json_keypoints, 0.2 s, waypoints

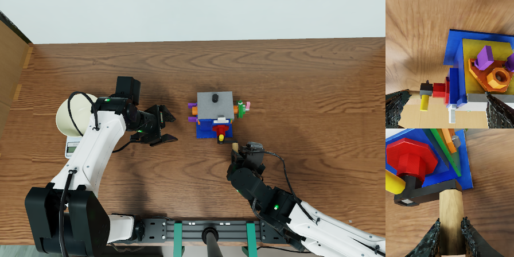R 234 -78 96, 81 20 -55, 1 -94 -34, 17. L 301 126 149, 9 -61 -79, 99 14 0, 60. Camera 68 33 799, 34 4 -94, 0 -100 -4
{"right": {"points": [136.6, -102.8, 162.2, 233.4, -60.8, 102.2, 233.7, -96.0, 89.6]}, "left": {"points": [290.3, 198.4, 243.4, 340.1, 131.1, 148.6, 261.3, 120.1, 148.4]}}

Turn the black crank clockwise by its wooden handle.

{"right": {"points": [136.0, -103.5, 161.0, 233.4, -64.7, 100.8, 233.6, -92.1, 90.7]}, "left": {"points": [288.2, 213.7, 247.0, 343.5, 142.8, 158.1, 264.8, 130.9, 154.3]}}
